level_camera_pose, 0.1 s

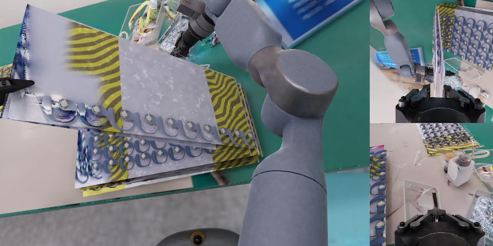R -194 661 550, -68 73 4, 11 5 99, 6. L -323 280 219, 52 64 57, -73 68 -10, 23. Camera 763, -19 89 42, 98 21 0
R451665388432573504511505599006 L419570305552564557427568490023

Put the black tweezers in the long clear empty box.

R448670386433574503512507599000 L419570305552564557427568490000
